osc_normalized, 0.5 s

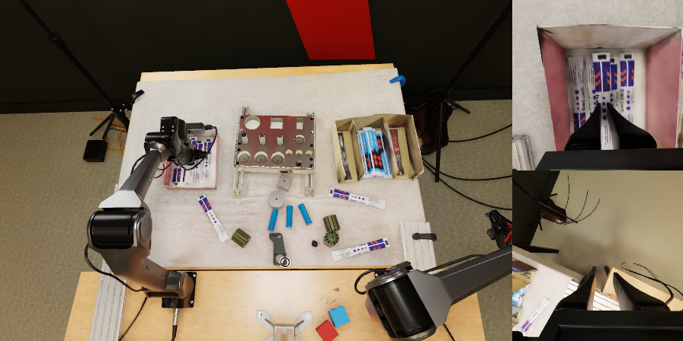R 91 -506 163, 13 -29 -95, -92 -40 0, 28. L 380 289 42, 23 1 -97, 0 -100 -1, 8. Camera -38 -1 955, 38 8 -92, 0 -100 -8

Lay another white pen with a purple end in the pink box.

[0.000, 0.000, 0.000, 0.000, 0.000, 0.000, 0.42, -0.004, -0.009, -0.011, 0.000, 0.000, 0.000, 1.00]
